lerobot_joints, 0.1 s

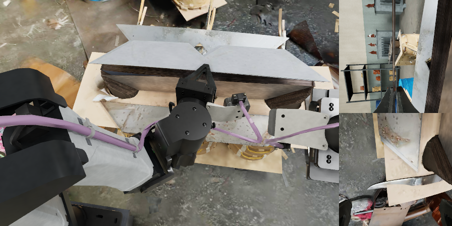R joints 7 61 44 -57 2 -82, 208 -209 117, 27 0 -96, 96 -1 27, 89. L joints -54 102 24 67 -44 80, 318 -5 130, 98 -16 -13, -13 -2 -99, 3. Camera 48 -4 542, 38 13 -92, 14 -99 -8
{"right_j1.pos": 7.4, "right_j2.pos": 61.2, "right_j3.pos": 44.3, "right_j4.pos": -57.5, "right_j5.pos": 2.2, "right_j6.pos": -82.2, "right_grip.pos": 100, "left_j1.pos": -53.9, "left_j2.pos": 101.6, "left_j3.pos": 24.4, "left_j4.pos": 66.8, "left_j5.pos": -44.2, "left_j6.pos": 80.4, "left_grip.pos": 3}

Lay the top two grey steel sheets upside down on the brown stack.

{"right_j1.pos": 7.5, "right_j2.pos": 61.9, "right_j3.pos": 44.2, "right_j4.pos": -61.5, "right_j5.pos": 1.7, "right_j6.pos": -82.6, "right_grip.pos": 100, "left_j1.pos": -53.8, "left_j2.pos": 109.2, "left_j3.pos": 23.8, "left_j4.pos": 80.9, "left_j5.pos": -46.2, "left_j6.pos": 81.7, "left_grip.pos": 0}
